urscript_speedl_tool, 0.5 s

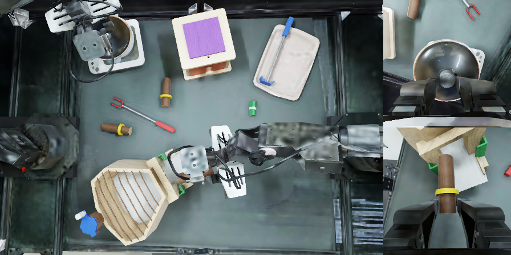R 22 557 -58, -45 84 -31, -19 25 95, 24. L -236 524 287, 0 100 1, -94 0 -35, 24. Camera 702, -3 100 9, 100 3 0

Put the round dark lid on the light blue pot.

speedl(in_tool([-0.008, 0.019, 0.046, 0.00, 0.00, 0.00]), a=5) # right
rq_move(253) # right
speedl(in_tool([-0.049, 0.002, 0.028, -0.01, 0.00, 0.14]), a=5) # left
rq_move(255) # left
